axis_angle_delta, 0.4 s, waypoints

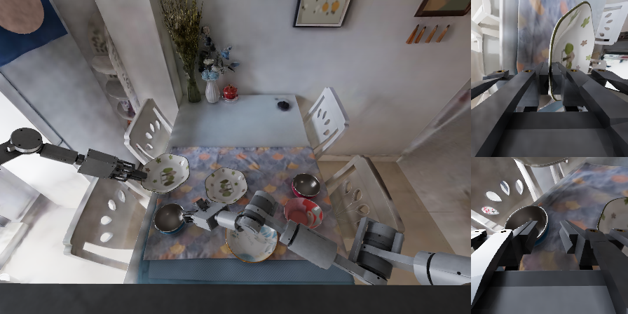R 468 182 112, 45 63 -63, 69 -69 -20, 35. L 578 384 176, 17 -68 -71, 18 -69 70, 4. Base. Camera 106 -3 850, 65 1 -76, 0 -100 -1

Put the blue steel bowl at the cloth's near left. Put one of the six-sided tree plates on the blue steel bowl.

right position: -5.5 -8.7 0.2; rotation: 0.40 0.46 -0.79 26.7; gripper: 2.0
left position: -9.5 -4.8 -0.3; rotation: 0.88 -0.18 0.43 1.5; gripper: 0.0
